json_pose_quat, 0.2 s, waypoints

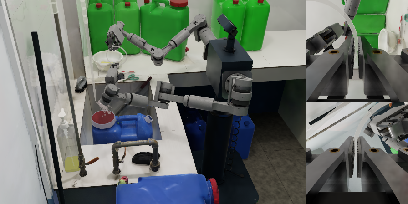R 584 -8 372, 17 99 0, -49 8 -87, 3. L 561 14 274, -17 -99 0, 1 0 -100, 5. Camera 533 1560 1096, -9 -82 -56, -99 11 0
{"right": {"position": [0.584, -0.008, 0.372], "rotation": [0.695, -0.666, 0.241, 0.122], "gripper": 0.003}, "left": {"position": [0.561, 0.014, 0.274], "rotation": [0.058, -0.063, -0.705, 0.704], "gripper": 0.005}}

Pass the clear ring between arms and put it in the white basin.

{"right": {"gripper": 0.000}, "left": {"gripper": 0.000}}
